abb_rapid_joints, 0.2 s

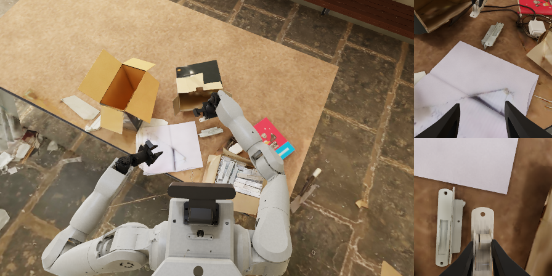R joints -52 -16 56 60 24 -7 81, 685 12 134, -7 31 -95, 91 41 6, 18. L joints -24 54 0 -121 35 26 26, 445 251 206, 56 -63 -53, -74 -67 2, 45. Camera 50 -6 1447, 36 0 -93, 5 -100 1
T_ROB_R: MoveAbsJ [-51.5,-15.9,56.5,59.6,23.5,-7.3,80.6], vmax, fine, tool0;
T_ROB_R: g_MoveTo 18.2;
T_ROB_L: MoveAbsJ [-24.4,54.2,0.3,-121.3,34.7,25.6,26.0], vmax, fine, tool0;
T_ROB_L: g_MoveTo 44.8;

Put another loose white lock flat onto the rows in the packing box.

T_ROB_R: MoveAbsJ [-50.3,-17.9,56.3,63.8,23.5,-10.2,80.6], vmax, fine, tool0;
T_ROB_R: g_MoveTo 0.0;
T_ROB_L: g_MoveTo 45.2;
